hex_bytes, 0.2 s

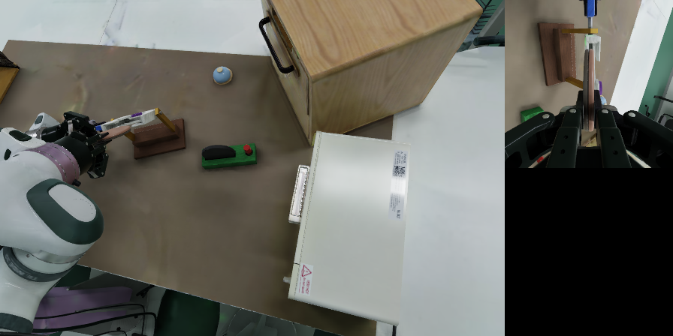R -441 528 285, -10 74 67, -11 -68 73, 12. L -569 664 396, 98 1 18, -13 -66 74, 15. Camera 810, -17 93 34, 98 18 0

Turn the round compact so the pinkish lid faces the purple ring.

800800800800800800FFF800800800800800800FF9
